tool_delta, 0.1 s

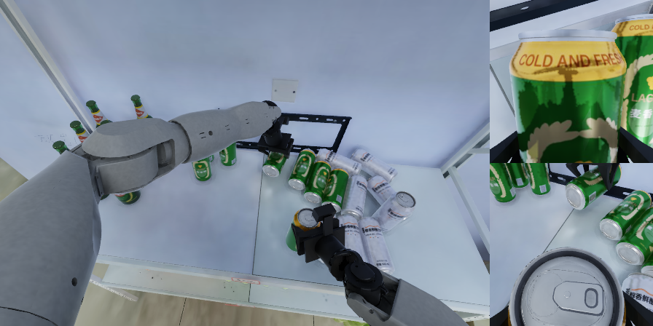R 163 598 266, -28 51 82, 95 1 32, 66. L 129 680 572, 30 95 5, 88 -25 -40, 67. Base. Head 8 52. Camera 767, 0 79 62, 100 0 0

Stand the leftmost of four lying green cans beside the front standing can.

R500500500500500500459 L499503499502503501459 B500500500 E500500
